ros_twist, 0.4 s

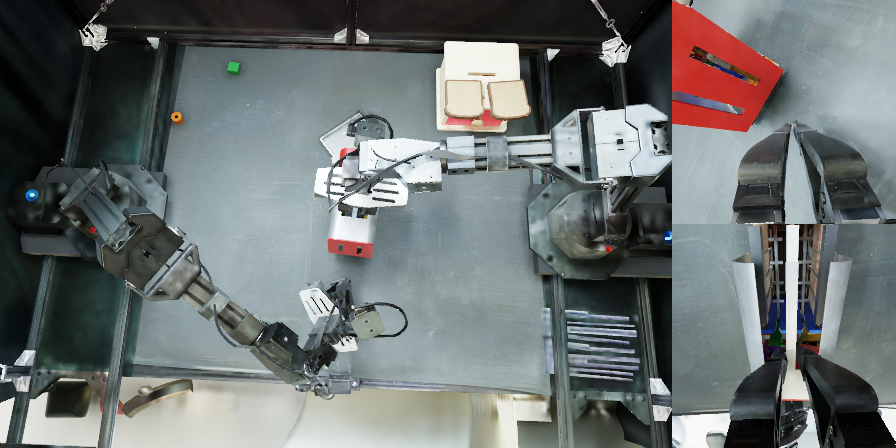R -11 -18 149, -1 5 -100, -10 -99 -5, 7. L -128 -5 43, 75 -33 -58, -65 -50 -57, 0. Camera -277 1 1035, 26 2 -97, 4 -100 -1

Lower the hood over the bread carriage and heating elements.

right_twist: {linear: {x: 0.000, y: 0.001, z: -0.016}, angular: {x: 0.00, y: 0.00, z: 0.00}}
right_gripper: {position: 0.000}
left_twist: {linear: {x: 0.000, y: 0.000, z: 0.000}, angular: {x: 0.00, y: 0.00, z: 0.00}}
left_gripper: {position: 0.000}
